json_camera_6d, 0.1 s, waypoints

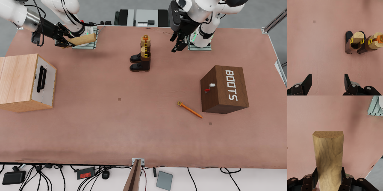R -424 -324 757, 52 14 84, -9 -97 22, 46. L 150 -257 645, -29 32 90, -4 -94 32, 65. Camera 936, 0 -32 -95
{"right": {"position": [-0.424, -0.324, 0.757], "rotation": [-0.848, 0.191, 0.494, -0.091, -0.971, 0.219], "gripper": 0.046}, "left": {"position": [0.150, -0.257, 0.645], "rotation": [-0.957, -0.055, -0.286, -0.043, -0.945, 0.325], "gripper": 0.065}}

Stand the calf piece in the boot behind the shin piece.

{"right": {"position": [-0.366, -0.297, 0.757], "rotation": [-0.768, 0.253, 0.588, -0.159, -0.965, 0.208], "gripper": 0.006}, "left": {"position": [0.080, -0.262, 0.647], "rotation": [-0.946, -0.009, -0.325, -0.093, -0.950, 0.297], "gripper": 0.065}}
